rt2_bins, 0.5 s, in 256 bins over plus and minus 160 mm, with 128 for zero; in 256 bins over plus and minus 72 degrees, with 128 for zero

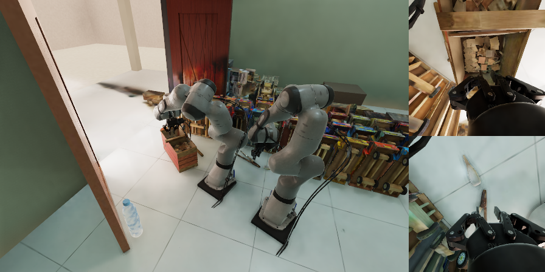R 250 92 78, 0 6 -100, -98 18 1, 47. L -20 704 167, 6 13 -99, -93 38 -1, 30. Camera -813 -302 980, 63 53 -56, 65 -76 0

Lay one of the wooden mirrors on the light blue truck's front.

0 128 128 128 128 128 128 119 130 132 91 128 128 128 168
